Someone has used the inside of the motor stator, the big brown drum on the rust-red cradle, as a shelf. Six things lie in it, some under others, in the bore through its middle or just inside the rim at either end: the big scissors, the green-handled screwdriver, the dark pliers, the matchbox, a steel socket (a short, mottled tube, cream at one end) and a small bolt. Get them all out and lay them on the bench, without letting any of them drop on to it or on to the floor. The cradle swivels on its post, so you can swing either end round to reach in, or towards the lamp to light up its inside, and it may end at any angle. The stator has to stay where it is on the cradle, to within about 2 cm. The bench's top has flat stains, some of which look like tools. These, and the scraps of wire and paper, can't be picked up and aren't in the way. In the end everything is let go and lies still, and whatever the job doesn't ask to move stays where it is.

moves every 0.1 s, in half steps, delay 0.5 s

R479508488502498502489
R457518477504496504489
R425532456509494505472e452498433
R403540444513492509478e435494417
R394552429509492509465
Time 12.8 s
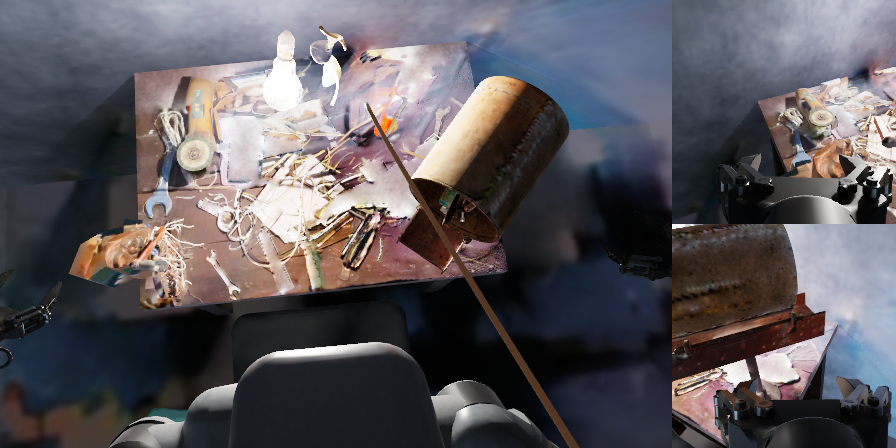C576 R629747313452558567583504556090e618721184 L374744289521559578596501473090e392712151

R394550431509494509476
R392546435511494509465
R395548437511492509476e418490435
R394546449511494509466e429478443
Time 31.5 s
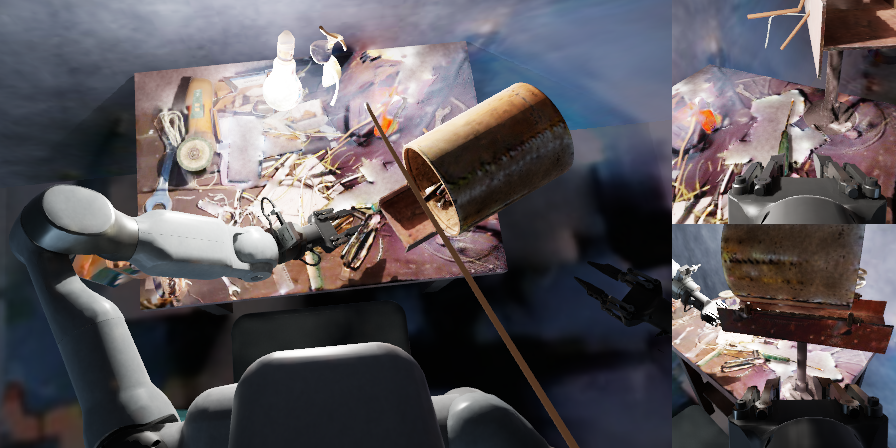C576 R615753293439553559569499573039e614701172 L516797327572556541550500413034e402689295

L558376478506500485509e507450489
L575380488508500479509
L568414493506500481511
L556432498508502483506
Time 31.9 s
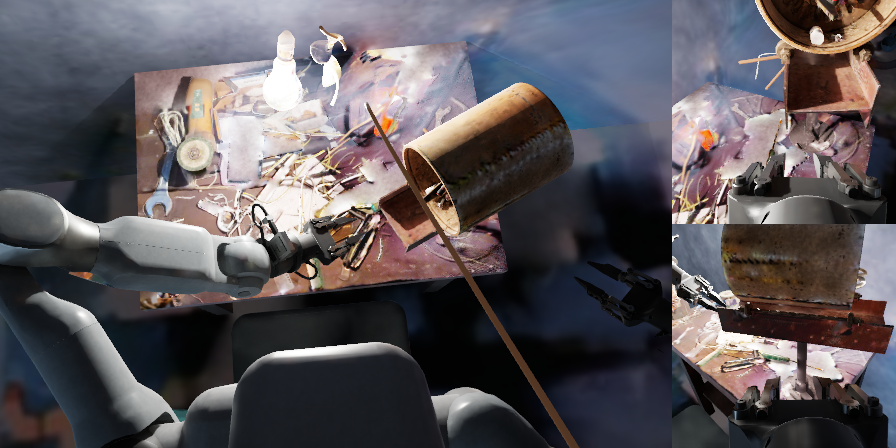C576 R615753293439553559569499573039e614701172 L518773318572556541550499413034e396675290

L528468497503500492500
L510490499
hold
L504498498
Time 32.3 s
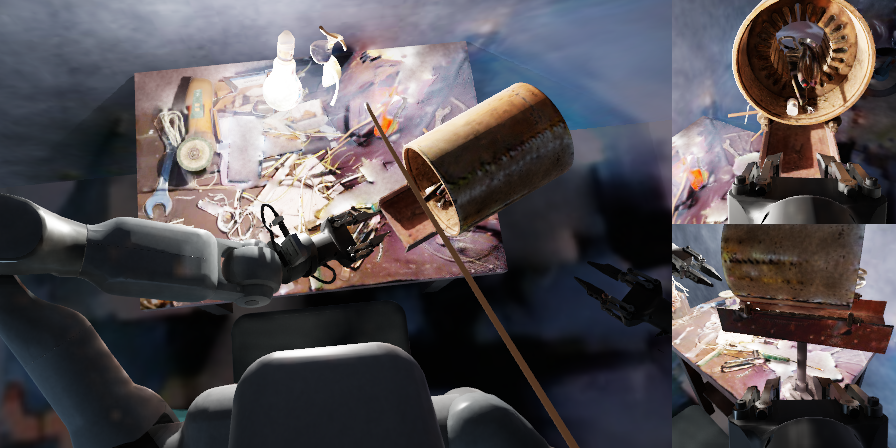C576 R615753293439553559569499573039e614701172 L530750316577546544550497414044e397667289

hold
hold
L523494512502502502500
L543490523502504504500
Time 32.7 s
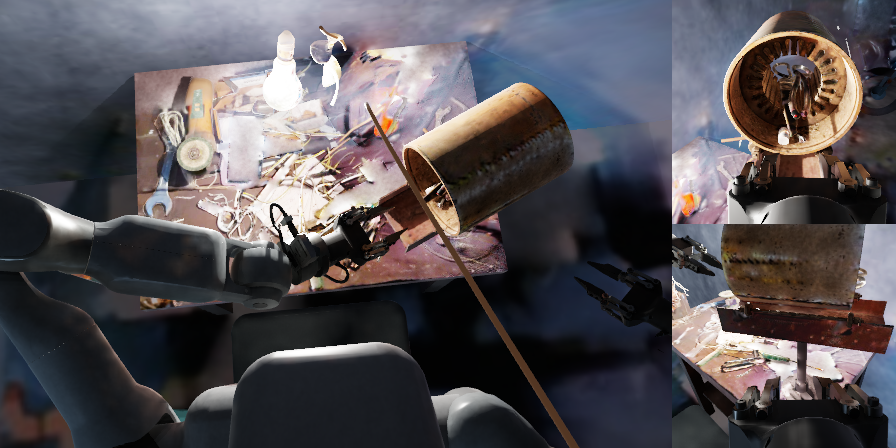C576 R615753293439553559569499573039e614701172 L533747316579542544550497414047e400666290

L573482546507504507500
L593478560507504509500
L591478556509504507500
L570484553507500505500
L546500535e532532521
L535506524e514546521
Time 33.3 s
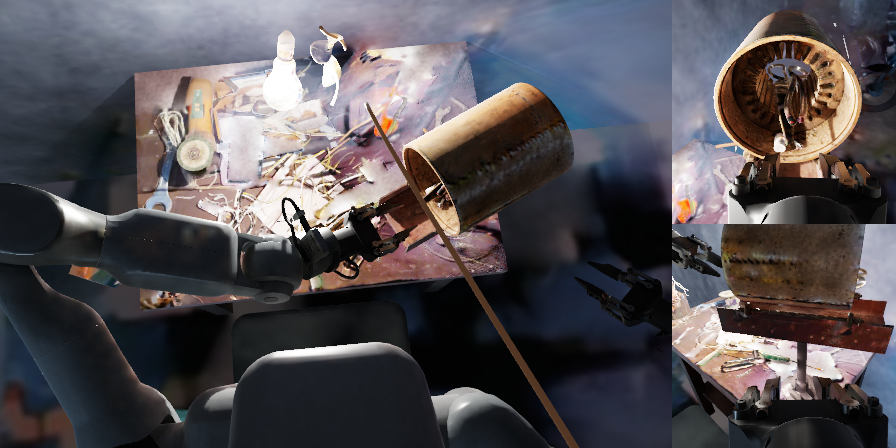C576 R615753293439553559569499573039e614701172 L541746319578545543548499413047e407665293

L526516517
L526516515
L515508508
L504504504e496520504
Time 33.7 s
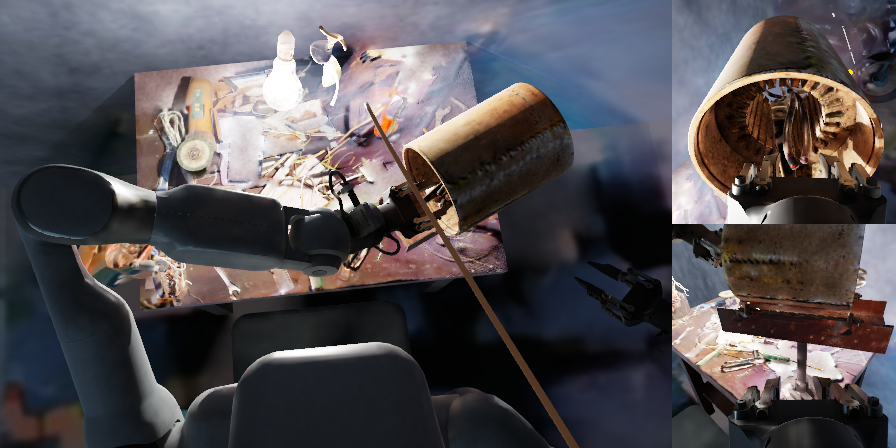C576 R615753293439553559569499573039e614701172 L556744328577547543547505412047e420665299

Le492518503
hold
hold
L498502502
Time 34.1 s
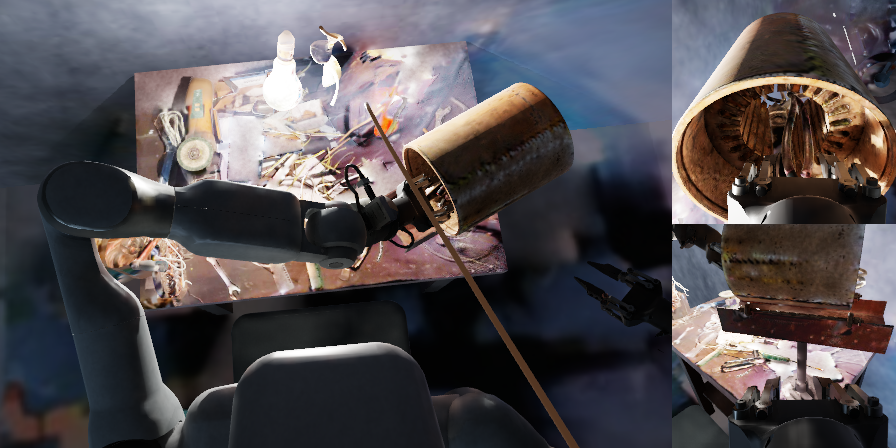C576 R615753293439553559569499573039e614701172 L561746330577547544547505412047e423671301

hold
hold
hold
hold
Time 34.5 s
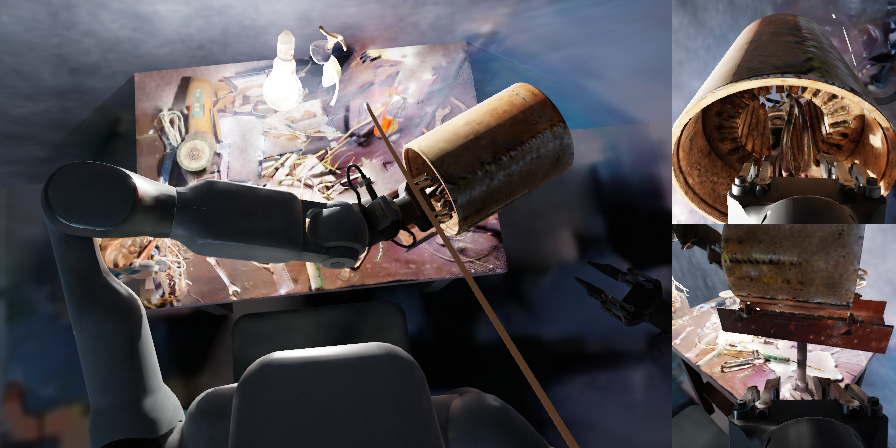C576 R615753293439553559569499573039e614701172 L561746330577546544547505412047e423673302

L498502502500500500460
L498502500500500500460
L500502498500502500464
L502502496500502500466
L500502496500500500466
L500502496500500500466
L495490494
L489478493
